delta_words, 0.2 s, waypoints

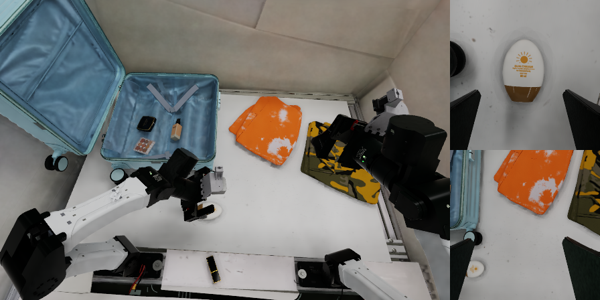R 268 479 327, -14 45 88, 95 31 -1, 95. L -57 744 277, 63 77 7, 12 -1 -99, 88. Camera 840, 1 84 54, 100 -2 0

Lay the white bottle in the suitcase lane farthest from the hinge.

R tipaway 0 L right 14 down 10 cw 3 tipright 3 open 1
